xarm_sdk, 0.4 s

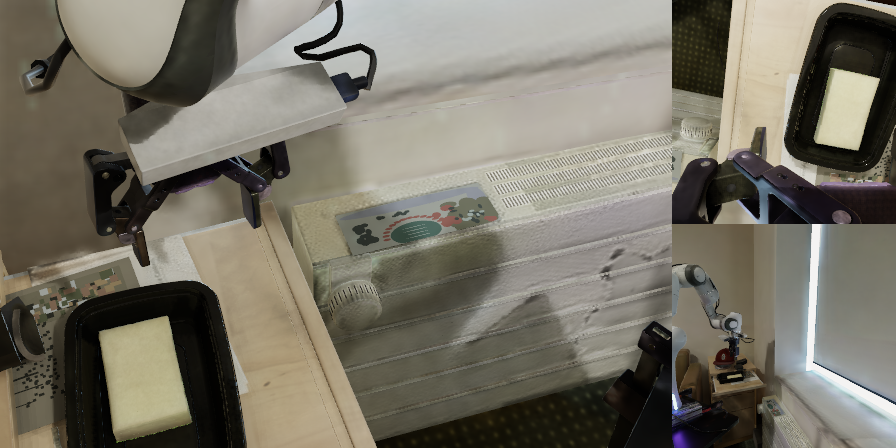R 530 75 160, -4 7 -100, 47 88 4, 89. Camera 190 390 647, 38 -58 -72, -83 -55 0
arm.set_servo_cartesian([530.0, 74.8, 159.8, 177.6, -4.0, 152.3])
arm.set_gripper_position(850)

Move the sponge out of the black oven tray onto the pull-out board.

arm.set_servo_cartesian([581.3, 112.9, 76.5, 180.3, 0.1, 141.6])
